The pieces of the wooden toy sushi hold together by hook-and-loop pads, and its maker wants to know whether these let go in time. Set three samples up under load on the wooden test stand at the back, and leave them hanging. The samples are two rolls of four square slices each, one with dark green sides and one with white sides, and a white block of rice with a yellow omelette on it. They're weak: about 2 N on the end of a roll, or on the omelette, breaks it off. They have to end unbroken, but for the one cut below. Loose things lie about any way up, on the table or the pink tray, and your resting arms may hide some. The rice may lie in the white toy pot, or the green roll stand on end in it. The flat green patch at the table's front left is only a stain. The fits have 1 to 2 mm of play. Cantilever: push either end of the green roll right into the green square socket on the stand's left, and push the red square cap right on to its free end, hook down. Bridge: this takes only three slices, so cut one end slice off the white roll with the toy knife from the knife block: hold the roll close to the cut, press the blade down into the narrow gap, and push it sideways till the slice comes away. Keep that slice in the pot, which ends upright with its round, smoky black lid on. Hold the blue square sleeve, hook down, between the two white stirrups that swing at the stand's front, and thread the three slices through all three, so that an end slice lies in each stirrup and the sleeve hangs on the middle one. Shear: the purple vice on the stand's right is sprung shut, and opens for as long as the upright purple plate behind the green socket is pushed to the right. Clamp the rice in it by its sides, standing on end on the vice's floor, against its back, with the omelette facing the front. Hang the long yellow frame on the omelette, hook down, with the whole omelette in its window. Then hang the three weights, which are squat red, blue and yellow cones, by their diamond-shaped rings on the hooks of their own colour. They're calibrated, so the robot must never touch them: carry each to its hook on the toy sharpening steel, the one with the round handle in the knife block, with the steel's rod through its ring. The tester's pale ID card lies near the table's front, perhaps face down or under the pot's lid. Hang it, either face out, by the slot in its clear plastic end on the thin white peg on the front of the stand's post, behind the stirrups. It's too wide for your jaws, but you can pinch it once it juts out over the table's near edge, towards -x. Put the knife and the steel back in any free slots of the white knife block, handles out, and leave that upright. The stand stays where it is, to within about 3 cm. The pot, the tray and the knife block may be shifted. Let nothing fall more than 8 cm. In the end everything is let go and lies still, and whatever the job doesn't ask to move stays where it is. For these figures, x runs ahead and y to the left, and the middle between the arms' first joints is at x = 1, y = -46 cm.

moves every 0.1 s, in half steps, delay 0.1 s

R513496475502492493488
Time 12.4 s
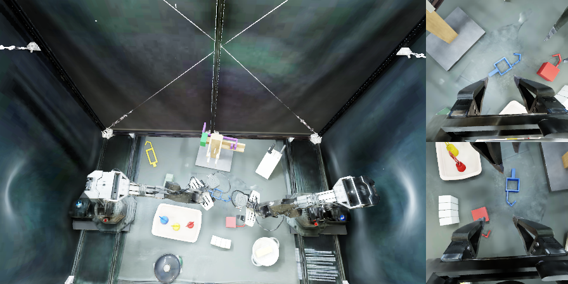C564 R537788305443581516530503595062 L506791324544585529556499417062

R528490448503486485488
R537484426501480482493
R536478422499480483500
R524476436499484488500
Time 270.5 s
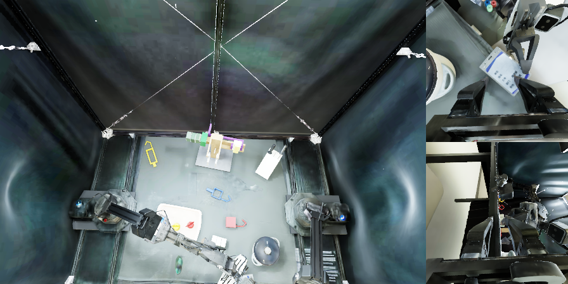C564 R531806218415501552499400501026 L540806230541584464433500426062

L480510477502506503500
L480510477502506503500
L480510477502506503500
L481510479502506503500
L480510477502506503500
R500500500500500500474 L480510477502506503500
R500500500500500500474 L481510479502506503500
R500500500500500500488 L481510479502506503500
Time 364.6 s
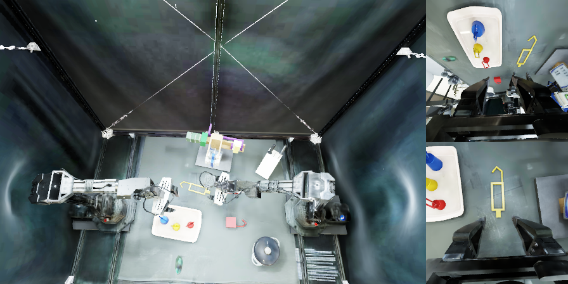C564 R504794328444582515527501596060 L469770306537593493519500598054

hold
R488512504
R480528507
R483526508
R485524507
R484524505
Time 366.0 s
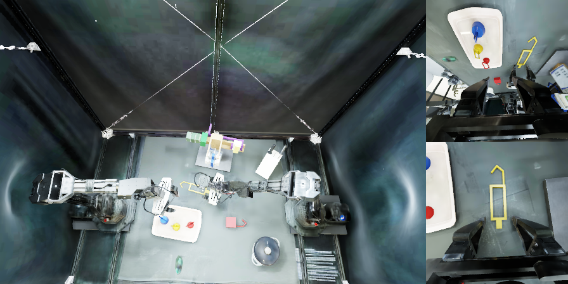C564 R498803330444582515527501596060 L469770306536593493519500598054

R494510502
R497504502
hold
hold
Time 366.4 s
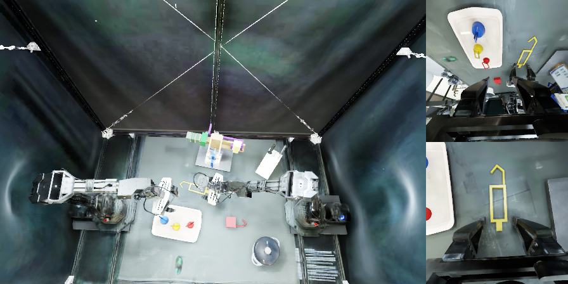C564 R497804330444582515527501596060 L469770306536593493519500598054

hold
R500502503501500502493 L501498502502498499508
R500502500501500502493 L500498500502498499508
R500502500500500500486
R503504498499498498486
R504504499499498498486
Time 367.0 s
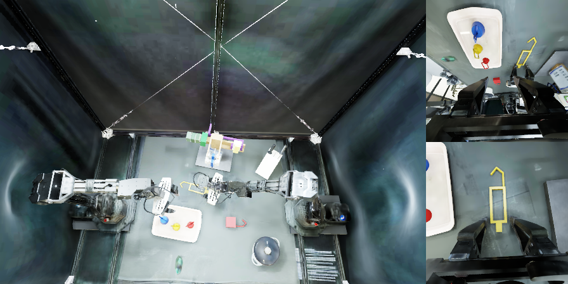C564 R497804330443581515527501596046 L469770306536593494518500598061

R504502499499500498486
R504502499500500500486
R504502499502500499486
R504502499502500499493
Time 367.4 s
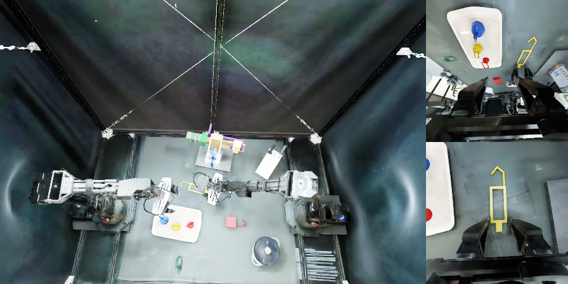C564 R496804330443581515527501596038 L469770306537593494518499598061

R504502499499500498493
R503482498499500498493 L510504497486490498500
R505462496 L520508493475480497500
R505444496502498499490 L526514495469472496500
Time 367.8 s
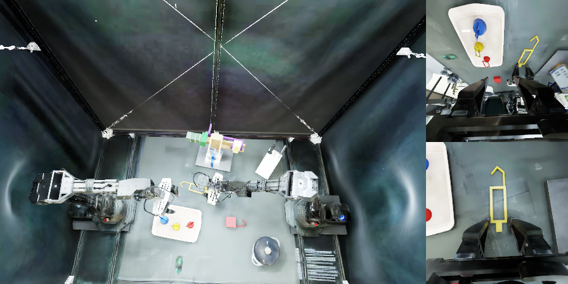C564 R497804330444582515527501596038 L470770305538592491516503599061

R504432495504496499490 L529516498466468496500
R508440491508492494490 L528518497466466496500
R515456483510486490490 L526518498465466497500
R521464479515482486490 L526516498465466497500
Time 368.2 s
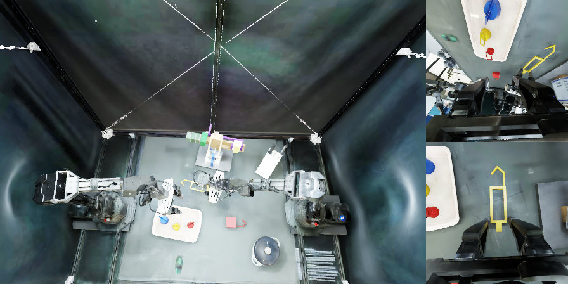C564 R499797331448584516526498597038 L476771303544588481500522598061

R523466475516480485490 L527516499465466497500
R527462477518478484490 L528516497466466496500
R531462481518476481490 L528516497465466497500
R535460486520476477490 L528514497465466497500
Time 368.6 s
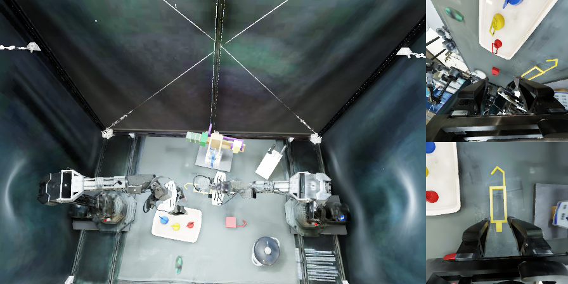C564 R504793328455588518514487598038 L481773302551581473484541590061

R537458489520476477490 L527514499465466497500
R541454494522474476490 L527514499466466496500
R543452500521472474490 L527514499465464497500
R544450504521472471490 L527514499465464497500
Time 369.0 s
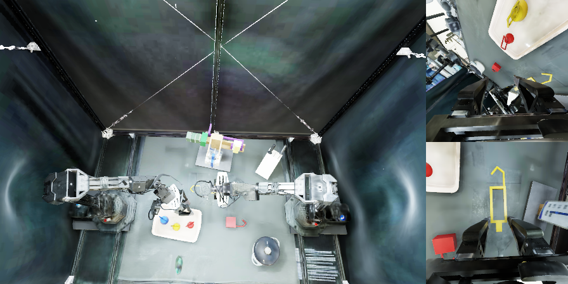C564 R511788328467591524497474597038 L486774300560573467470558575061

R543450507521472471490 L527512499466466498500
R544448512522474473490 L526512498464466500500
R545448513521474471490 L526512495464466500500
R542448516522472470490 L526510495464466500500
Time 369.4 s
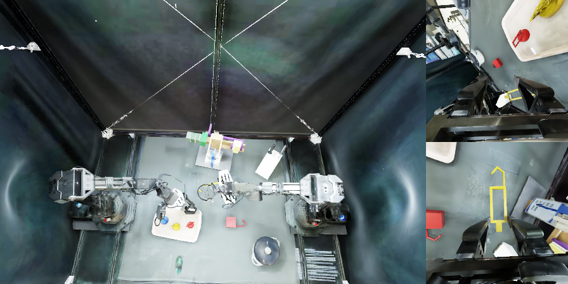C564 R520782331480593531476465590038 L492775300568565467458572555061

R543450517522472470490 L525510493464466500500
R540450520522472470490 L525508493464466500500
R537448522521472471490 L525508493464466500500
R534450524522472470490 L526506495464466502500
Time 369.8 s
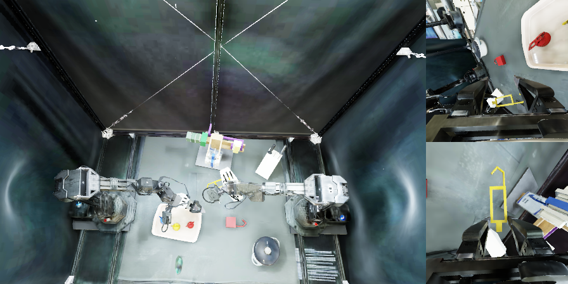C564 R527775335492591540454461580038 L497776299575558468451581531061

R531450527522474470490 L526504498464466502500
R526452528522474470490 L527504499466466501500
R525452529522474470490 L527502499466466501500
R522452531521474469490 L527500499466466501500
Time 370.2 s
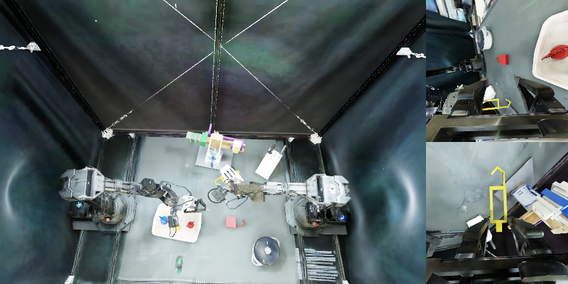C564 R532768341502586551435462566038 L502777299581553473446584504061

R518454534521474469490 L531498501466468501500
R515456536520476470490 L532496503466468501500
R512458539520476470490 L532494503467468503500
R509462538520478470490 L534496502465466504500
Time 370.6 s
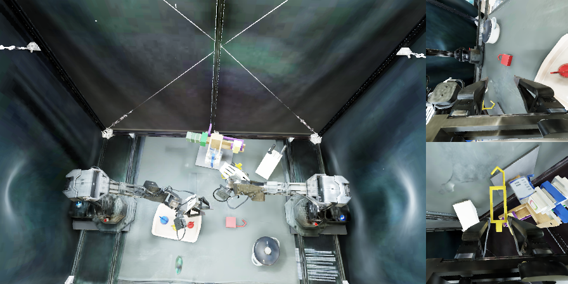C564 R535761347508578562419469550038 L506778299584550479446581477061

R506464541521478469490 L536496500465466507500
R505472539518480468490 L532500498466468508500
R501474537518480468490 L532500496466470508500
R500478536518482471490 L532504496467470510500
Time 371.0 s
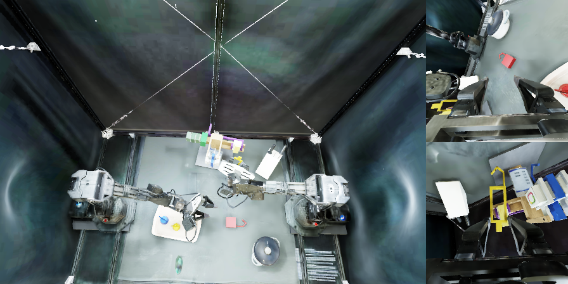C564 R536755353511569571408479534038 L510779299584552486448570452061

R498478534517484472490 L531504494467470513500
R498482530515484473490 L531506491469470516500
R497482525513486475490 L531508491472470516500
R498488517509492483490 L531510491475470517500
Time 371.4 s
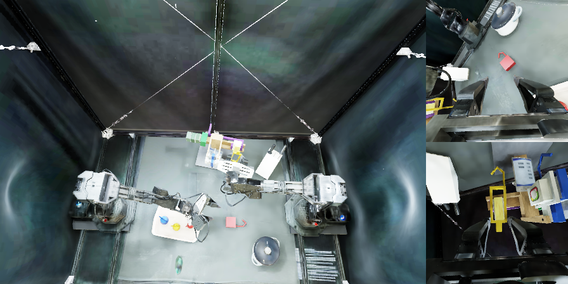C564 R535752358513561578403491523038 L515783298580559490452554430061

R502494509506496491490 L530510490476470518500
R502498503504500495490 L528510491478468517500
R502498503 L530510490479468519500
R504500502 L531508491483468518500
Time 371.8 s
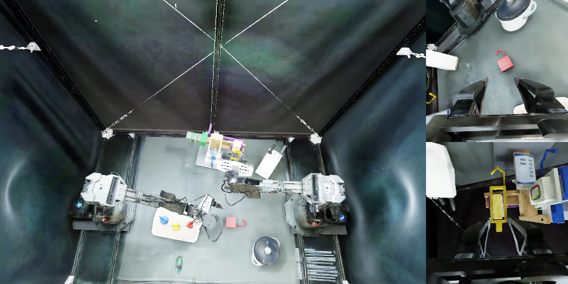C564 R534751360513559580402494521038 L518787296573569496462536415061

R504500502 L528508491485468517500
R504500502 L527506489482468516500
R504500502 L526506488482468516500
R504500502 L521498491487478510500
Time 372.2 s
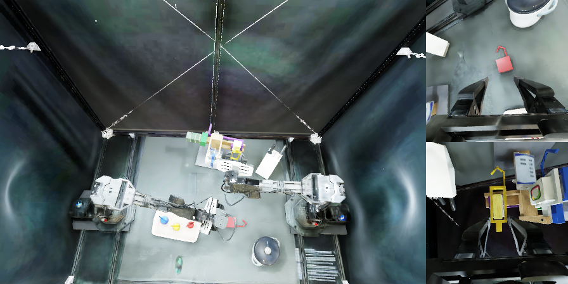C564 R534751360513558580402494521038 L522791295563578502476522405061

L520496490488484507500
L520494490485484507500
L520498490486484508500
L515492493491488504500
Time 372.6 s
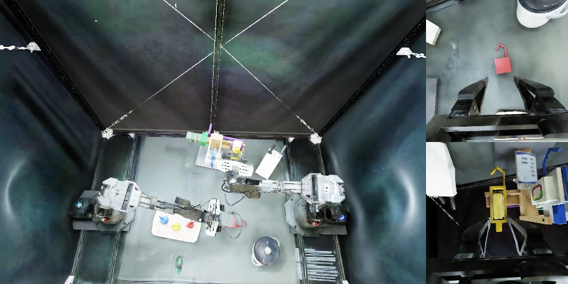C564 R535751360514558581402495521038 L523794293555583503486513402061

L515490493488490504500
L517490489484490505500
L520492493482488506500
L518490497487492503500
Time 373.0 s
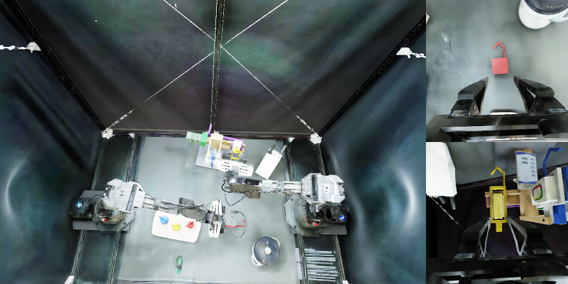C564 R535751360514558581402495521038 L524796291549587500492504400061

L515486506493494498500
L514482509498498494500
L514482512500498493500
L514482512
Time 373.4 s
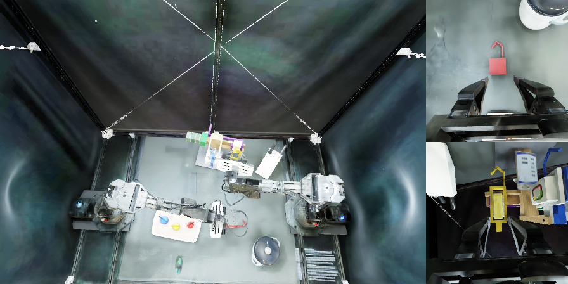C564 R535751360514558581402495521038 L524797290547588497495500400061

L514480509
L513482510
L511482511
L514482512
L514482512
L514482512
L514482512
L514482512
L512482509
L509484506
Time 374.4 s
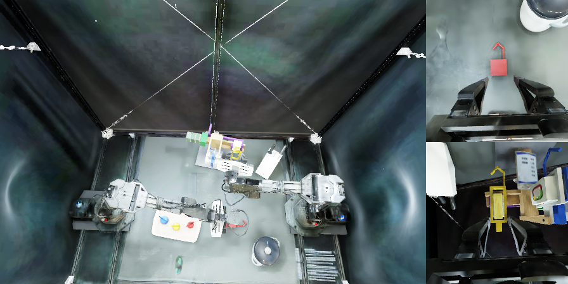C564 R535751360514558581402495521038 L525796290548587498495500400061

L504488502
L503490500
L503490500
L502490499
L502490499
L502490499
L502490499
L502490499
L502490499
L502492499
L502492499
L502492499
L502492499
L502492499
L500496500
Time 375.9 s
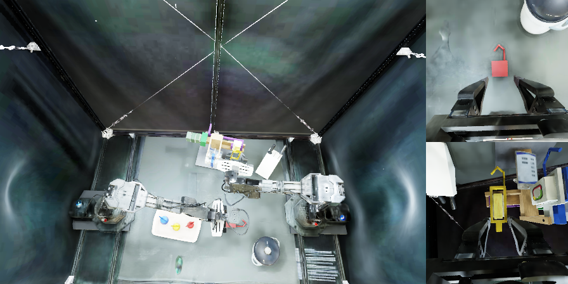C564 R535751360514558581402495521038 L526795291549587498495500400061

hold
hold
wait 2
R502500506500498500490 L509516498
R501500512497498500490 L517528499
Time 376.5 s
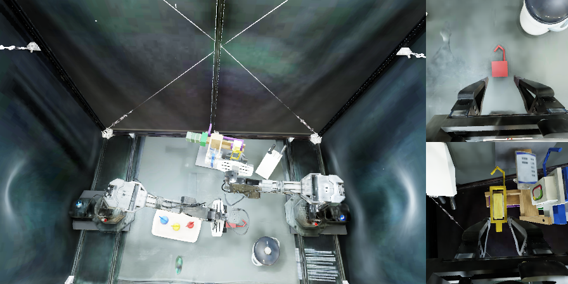C564 R535751360514558581402495521038 L526795291550587498495500400061

R504500512 L514530499
R507498515 L513542500
R507496515498500501490 L513542500
R505496514 L514542502
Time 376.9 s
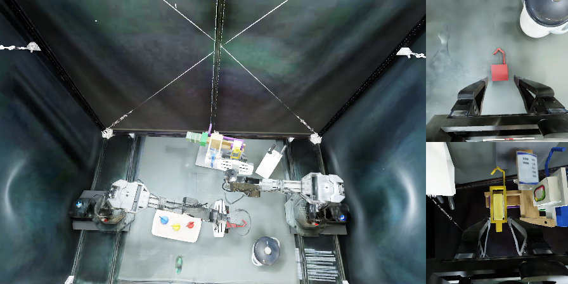C564 R535751361514558580402497519038 L529797290551586497495500400061

R506494511 L507536502
R506494511498500504490 L507530502
R506494511 L508530504
R508494514 L508532504
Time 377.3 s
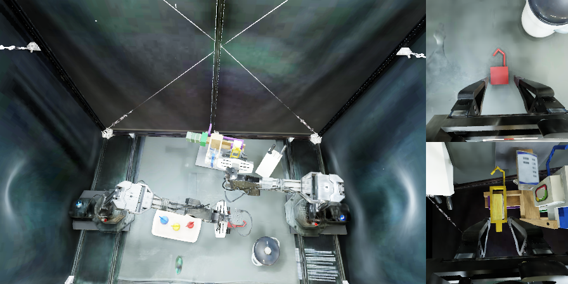C564 R535752363513559580402497519038 L531800290551586497495500400061

R509490511 L505528504
R508490507 L504528502
R507490502 L505528504
R507490502 L502526503
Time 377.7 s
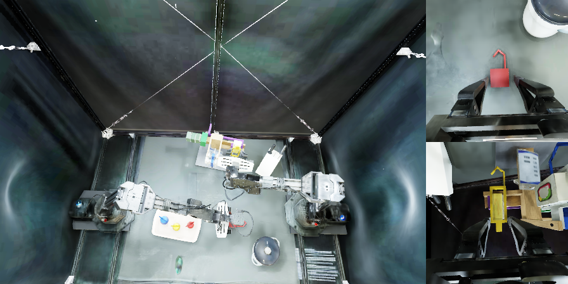C564 R535752364513559579402497519038 L532802290551586497495500400061

R505492504 L501522504
R505490504 L500518503
R505490504 L500518503
R505490504 L498518504
R505490504 L498518504
R505490504 L498518504
R504494502 L498518504
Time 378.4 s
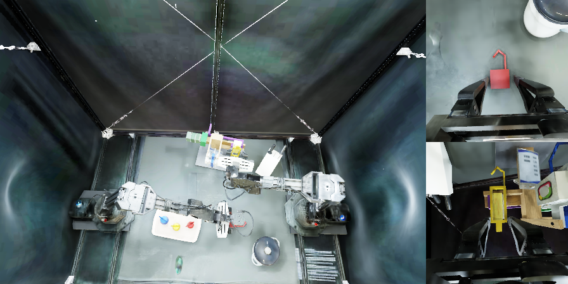C564 R535752364513559579402496519038 L532803290551586497495500400061

R503496500 L498518504
L498514501
L500508503
L500504500
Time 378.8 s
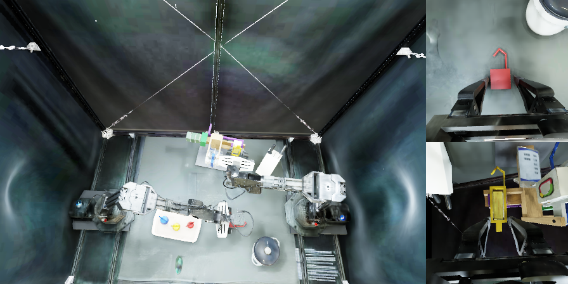C564 R536751365513560579402496519038 L532805291550587497495500400061

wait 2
L498504501
L498504501
R502502503
R502502506
R503500508
R503500510499500498490
R502500509
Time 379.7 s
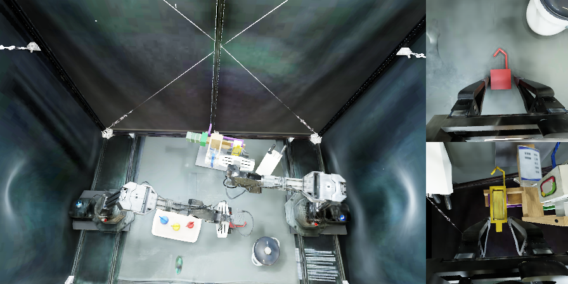C564 R536751365513560579402496519038 L532805291550587498495500400061

R500500510
R500500507
R499500506
hold
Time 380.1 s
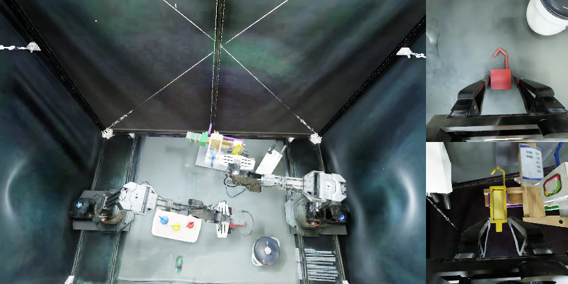C564 R536751366513560579402496519038 L532805291550587498495500400061

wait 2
R499500506500502500490
R499500508
R499498511500504500490
R500498513
R497502510
R498502507
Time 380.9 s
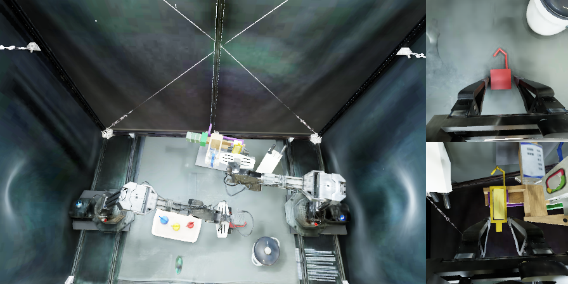C564 R537751368514560579402496520038 L532805291550587498495500400061

R496502505
R498502504
R498502504
R498502504
R498502504
R498502504
R497502502
R497502502
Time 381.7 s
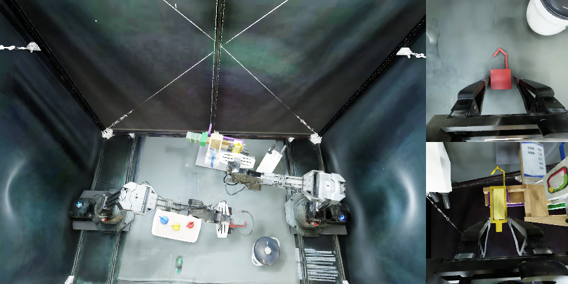C564 R537751368514560579402496521038 L532805291550587498495500400061

hold
hold
hold
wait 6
R499500498500500500514 L499502498500500503494
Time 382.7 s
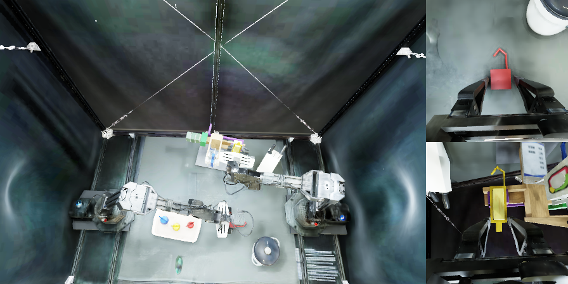C564 R537751369515560579402496521038 L532805291550587498495500400061

R499500498500500500513 L500500500500500500494
R499498498500500500509 L502500499500500500489
L503498500500500500489
L501500502500500500489
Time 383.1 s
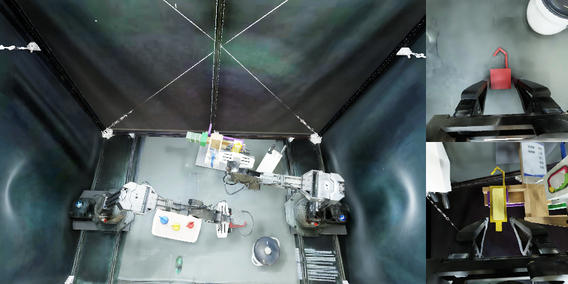C564 R536751369515560579402496521049 L532805291550587498495500400050

L502500499500500500489
L502500499500500500489
L503500500500500500494
L503500500500500500494
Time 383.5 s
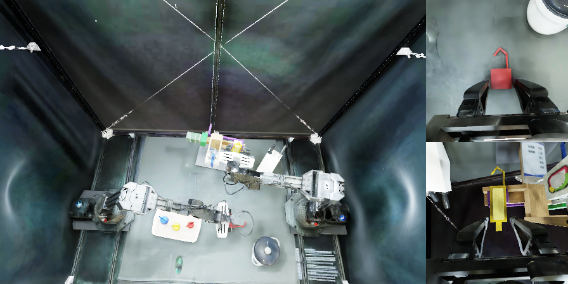C564 R536751369515560579402497521049 L532805291549587498495500400047

L502478499500500500494
L503458500500500500504
L498440481492498499500
L498422458484496495500
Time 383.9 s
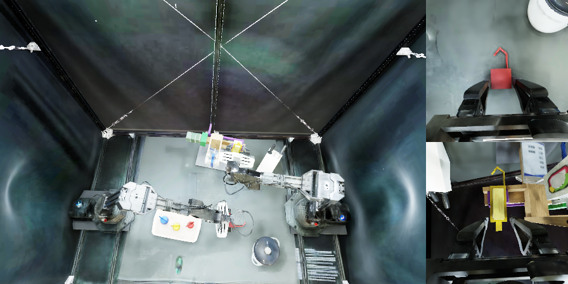C564 R536751369515560579402497521049 L531804291547588497496499400047

L495416441475494494500
L491418429472494493500
L489430430474496495500
L483432432473494498500
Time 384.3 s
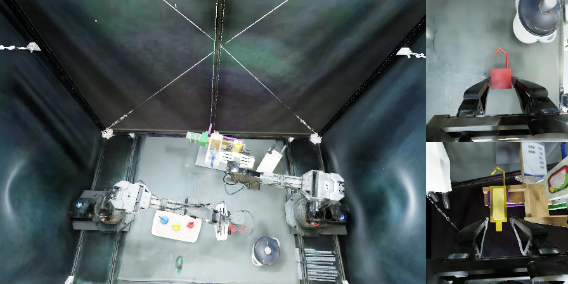C564 R536751369515560579402497521049 L530794283549586488501485401047

L477434434470494500500
L477436440472494499500
L473430445470492500500
L470424448468492502500
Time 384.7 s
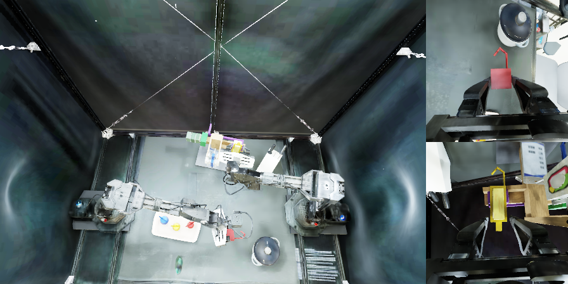C564 R536751369515560579402497521049 L527784273549584476506469405047

L472428456472492503500
L470426465471492505500
L467420470468492504500
L470426478472492503500
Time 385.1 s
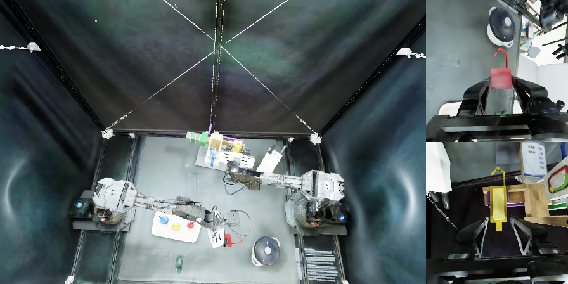C564 R536751369515560579402497521049 L522773267549580464512454412046

L470426493471488505500
L467424503469488506500
L470430508474488505500
L469430516474488505500
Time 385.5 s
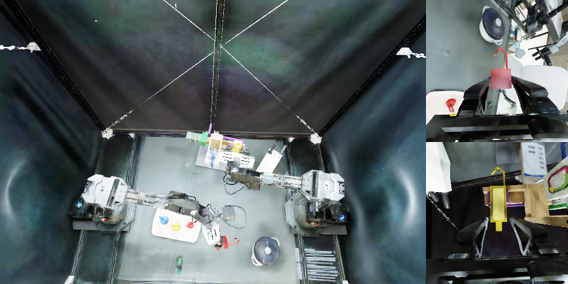C564 R536751369515560579402497521049 L517761265549574454519440423046

L467428520472486506500
L470434520474488505500
L470436530474486505500
L467438536470484508500
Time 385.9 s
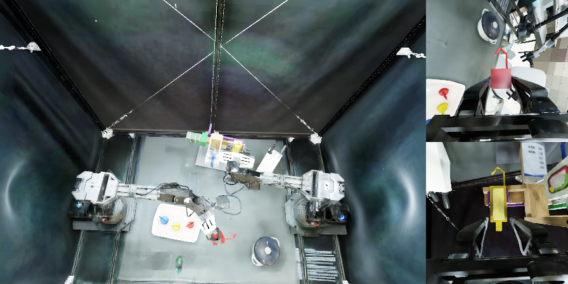C564 R536751369515560579402497521049 L513749269550568447527429435046

L470444533475486507500
L470444540474484505500
L467446543472484506500
L470452540475484504500
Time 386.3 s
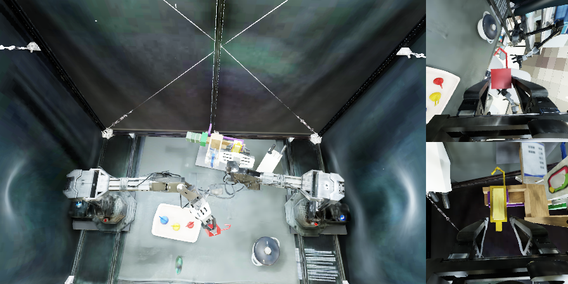C564 R536751369515560579402497521049 L508739276553562442536421449046

L471456548474482505500
L471456550472482506500
L474464542476484505500
L475466549475482504500
